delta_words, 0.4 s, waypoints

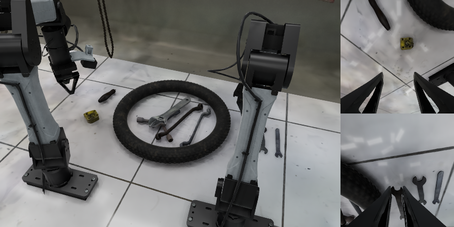R 256 595 681, 0 100 1, 89 0 -45, 24. L -329 505 717, 0 100 -1, 48 0 -88, 64. Camera 641, 0 66 75, 100 0 0

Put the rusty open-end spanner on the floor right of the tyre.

R right 2 down 24 near 10 tipnear 2 tipleft 1 close 24 L right 0 tipaway 0 close 1
